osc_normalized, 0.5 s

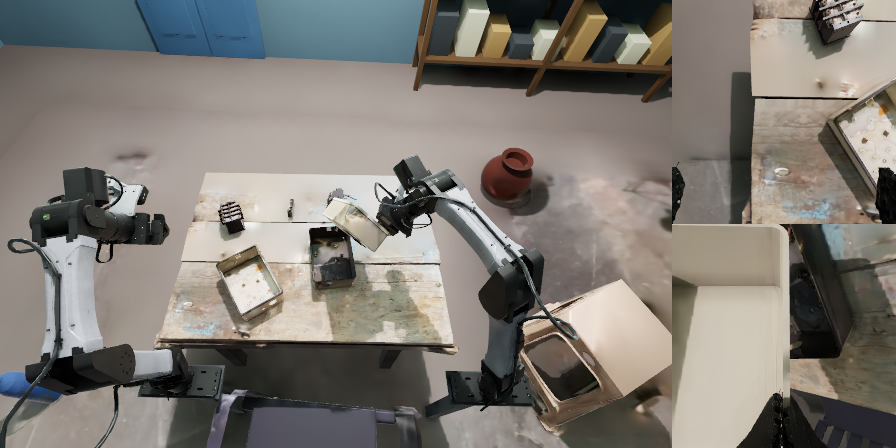R 347 -99 202, -2 60 -80, -34 -76 -56, 3. L 275 445 300, 47 -1 -88, 0 -100 1, 94. Camera -144 -11 990, 54 2 -84, 2 -100 0

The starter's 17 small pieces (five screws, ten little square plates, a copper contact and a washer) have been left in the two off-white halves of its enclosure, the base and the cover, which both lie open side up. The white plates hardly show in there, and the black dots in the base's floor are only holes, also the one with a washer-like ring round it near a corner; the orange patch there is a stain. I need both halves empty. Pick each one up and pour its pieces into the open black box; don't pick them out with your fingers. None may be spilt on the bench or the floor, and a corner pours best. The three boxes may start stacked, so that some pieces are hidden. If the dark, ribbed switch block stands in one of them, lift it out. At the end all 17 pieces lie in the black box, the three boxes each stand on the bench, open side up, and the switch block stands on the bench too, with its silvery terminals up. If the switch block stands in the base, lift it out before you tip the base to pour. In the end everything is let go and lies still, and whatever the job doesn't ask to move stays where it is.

[0.238, -0.321, -0.173, -0.326, -0.348, 0.034, 1.00, 0.000, 0.000, 0.000, 0.000, 0.000, 0.000, -1.00]
